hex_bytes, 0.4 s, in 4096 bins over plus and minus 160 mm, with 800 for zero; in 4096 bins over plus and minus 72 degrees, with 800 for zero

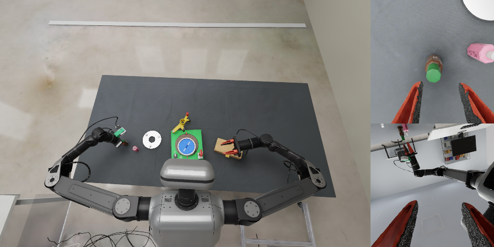R 210 926 216, -98 12 -17, 14 -23 -96, 49. L -443 1103 307, 12 99 13, 72 0 -69, 41. Camera 1225, 0 93 37, 100 0 0

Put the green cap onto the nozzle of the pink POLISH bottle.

8008008008008008007C07ED7C58837DE8038AE95C
